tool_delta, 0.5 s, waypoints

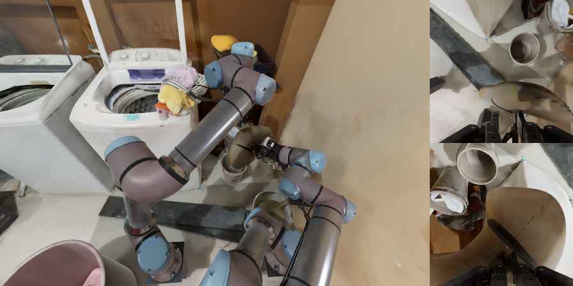R 209 623 550, -53 51 68, -79 0 -61, 9. L 129 486 581, 11 99 -6, 78 -5 62, 27. Camera 1420, 1 73 68, 100 -1 0

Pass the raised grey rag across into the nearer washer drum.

R485506496500494500491 L467538523505498501501
